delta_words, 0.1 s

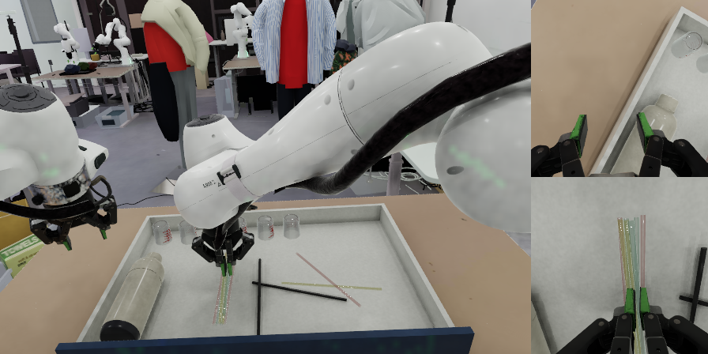R -117 515 598, -1 100 6, 100 1 4, 4. L -383 398 570, -20 91 37, 88 0 48, 55. Camera 556, -3 45 89, 100 7 0

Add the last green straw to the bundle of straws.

R down 6 away 2 tipaway 0 close 2 L right 0 open 1
